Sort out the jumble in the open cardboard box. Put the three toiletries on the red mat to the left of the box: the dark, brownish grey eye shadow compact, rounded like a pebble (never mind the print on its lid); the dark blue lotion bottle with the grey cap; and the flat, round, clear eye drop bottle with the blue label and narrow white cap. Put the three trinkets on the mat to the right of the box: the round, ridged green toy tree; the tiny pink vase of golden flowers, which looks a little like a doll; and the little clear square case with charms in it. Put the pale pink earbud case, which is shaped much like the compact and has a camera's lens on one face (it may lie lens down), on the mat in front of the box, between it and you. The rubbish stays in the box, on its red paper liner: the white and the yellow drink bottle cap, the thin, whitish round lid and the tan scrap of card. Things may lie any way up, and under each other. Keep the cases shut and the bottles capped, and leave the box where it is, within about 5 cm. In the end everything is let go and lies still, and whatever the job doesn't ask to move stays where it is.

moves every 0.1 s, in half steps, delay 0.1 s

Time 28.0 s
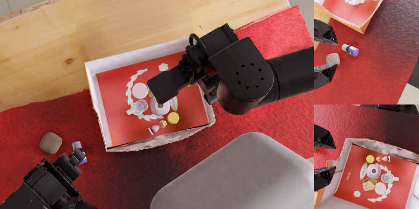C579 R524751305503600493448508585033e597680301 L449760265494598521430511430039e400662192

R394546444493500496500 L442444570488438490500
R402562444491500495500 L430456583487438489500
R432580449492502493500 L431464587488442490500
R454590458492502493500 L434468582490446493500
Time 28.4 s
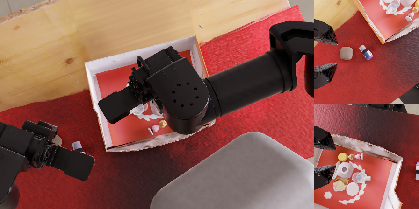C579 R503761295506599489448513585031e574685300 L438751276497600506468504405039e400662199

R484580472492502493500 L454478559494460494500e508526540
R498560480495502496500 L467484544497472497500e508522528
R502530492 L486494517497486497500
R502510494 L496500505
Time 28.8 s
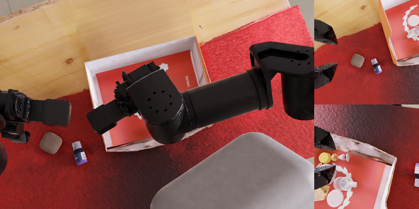C579 R500774290509598485450518585031e567692293 L429746286500600500493500400039e401666206

hold
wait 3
R501520498500492500500
R499538496500484500500
R505544491498490499500
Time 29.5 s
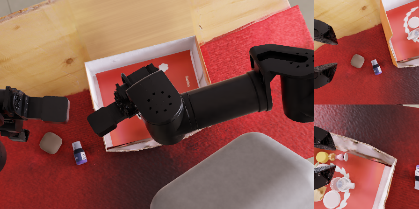C579 R499777290509599485446517583031e567693292 L429746287500600500494500400039e401666207

R507540490
R507534492
R504532493
R502518494500500500470
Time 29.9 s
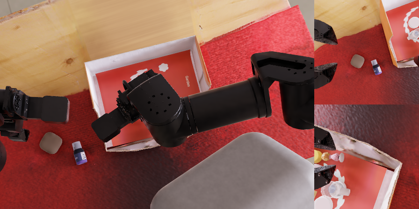C579 R500784289510598485444518581031e567696289 L429746287500600500494500400039e401666207

R504506495500500500470
R501500498500500500478
R503502499500500500480
R504502501501500498480
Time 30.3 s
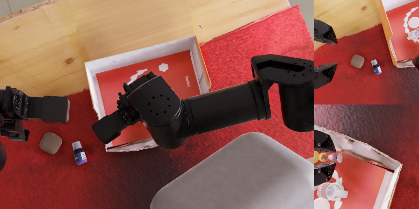C579 R500786288509598485444518581021e567697289 L429746287500600500494500400039e401666207

R502502501501500498480
hold
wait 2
R500478500
R500456500
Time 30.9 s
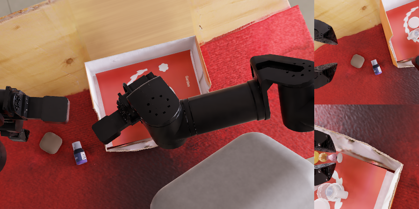C579 R500785288510598485444518581021e567696289 L429746287500600500494500400039e401666207

R509426505503500503490
R524408510505500504490
R567428519509500505490
R607456527511498505490
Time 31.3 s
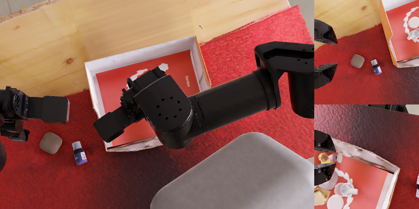C579 R504771289508599488444515582021e573691294 L429746287500600500494500400039e401666207

R636484528508500502490
R634490527505500504490
R635500523506500502490
R635506525506500502490
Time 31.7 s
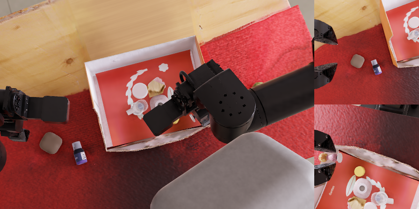C579 R529767295506600494444508582021e599686296 L429746287500600500494500400039e401666207

R620528519507500504490
R612548518511502505490
R566572502
R527584494
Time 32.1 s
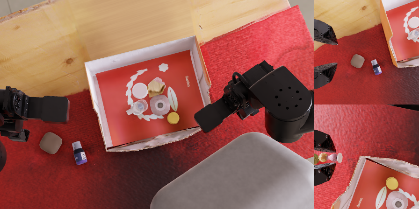C579 R551774301502600501443500582021e622683288 L429746287500600500494500400039e401666207

R502570494
R502552494e491528482
R501524498498502499514e496518486
R499508496498502499514
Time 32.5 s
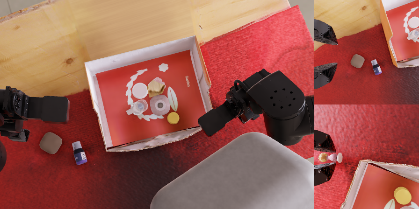C579 R553787300503600501443501582021e622687284 L429746287500600500494500400039e401666207

R498500499500500500512
R498500499500500500506
hold
hold
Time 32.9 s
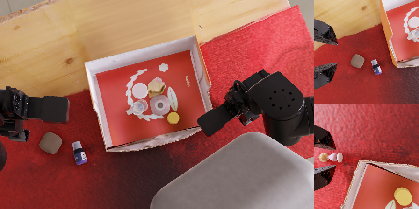C579 R553787300503600501444501583033e622688284 L429746287500600500494500400039e401666207

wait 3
R498474499 L523502507
R498450499 L546506512500496500500
R496410505 L592512522501494498500
R499386504 L614514529501492498500
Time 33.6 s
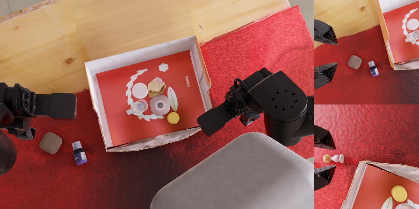C579 R553780299503600500444502583033e623685285 L434748288499600500498500400039e403670211

R499378535501500504500 L637516532501492498513
R508382563500502506500 L640514535501490498513
R517398593505506506500 L644520535499492496500
R518414598503504503500 L637524537501492498496
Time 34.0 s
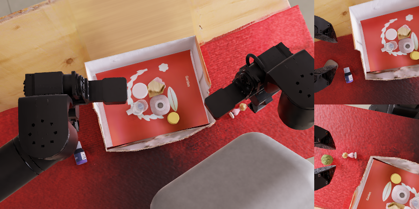C579 R554758306501600498445502583033e628675288 L458751294500600500506500400049e414680228

R517440579 L630538532500490500494e588524601
R512454562504504501500 L628550532500490500495e597522591
R508478528 L599566527500488500500
R504492514 L578580518500488500500
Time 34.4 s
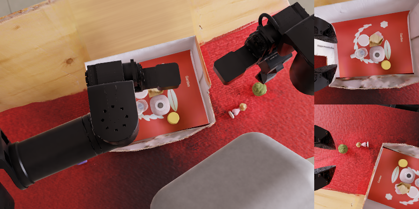C579 R557747319500600499446501584033e630669289 L482760301500600501515501401046e431687245

L543574503498488499500
L523556499498492499500
L506528502498494499500
L506508500
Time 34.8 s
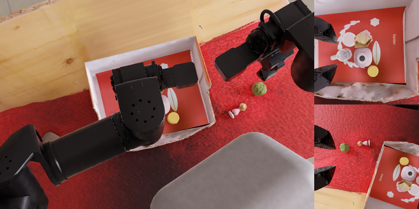C579 R557747320500600499447501585033e631668289 L490773303500600500521500402046e441695247

L505498504
L506498502
L506498502
L504498501
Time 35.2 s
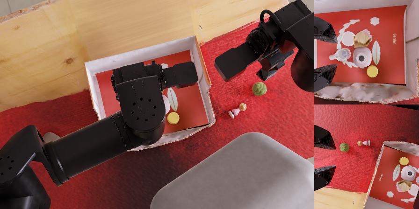C579 R557747320500600499447501585033e631668289 L490773303500600500522500402046e442696247

hold
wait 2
L504518499500492500500
L508536500500484500500
L508542496498488499500
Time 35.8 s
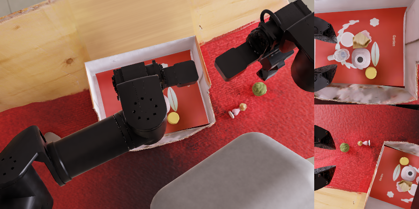C579 R557747320500600499447501585033e631668289 L491775303500600500525500403046e444697246

L503538497
L500534500
L500532500e515522479
L501518498500500500461e510518482
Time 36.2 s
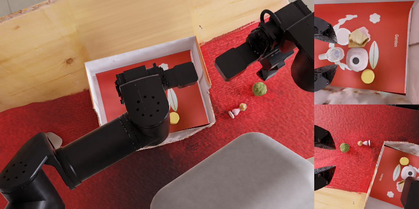C579 R557747320500600499447501585033e631668289 L491782303500600500528500404046e448700244

L501506496500500500461
L502498501501500498470
L502498501501500498480
L500500500500500500480
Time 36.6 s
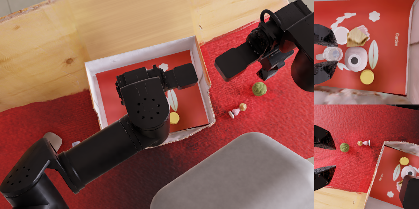C579 R557747320500600499447501585033e631668289 L491784303501600500529499404028e449702242

L497500501500500500480
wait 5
L500478500
L500458500
L499422504
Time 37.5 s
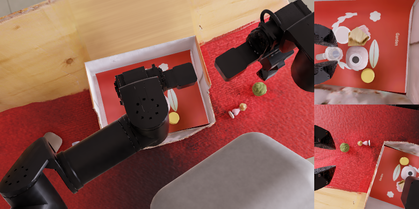C579 R557747320500600499447501585033e631668289 L491782302501600499529499404028e447701243

L497398503
L474384504
L448382498
L408412492
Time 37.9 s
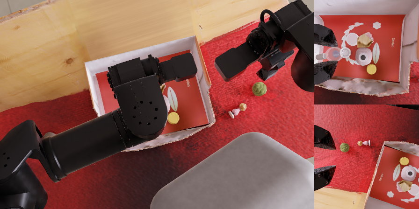C579 R557747320500600499447501585033e631668289 L488762301502600498529498404028e439692248

L385442487
L369482478498500499490e403464428
L369502478e415472417
L383540480
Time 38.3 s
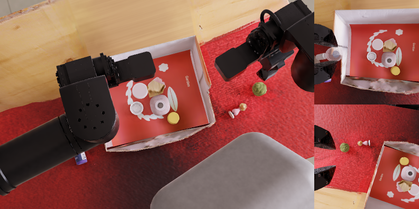C579 R557747320500600499447501585033e631668289 L465753299501600499528498404028e422683239

L400574479
L436608478
L461622486496496499490
L491614489494498498490
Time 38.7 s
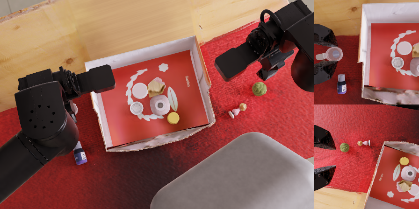C579 R557747320500600499447501585033e631668289 L448768297501600500528500404028e416686226

L500600492
L505572497
L504552493
L503524497500500500515
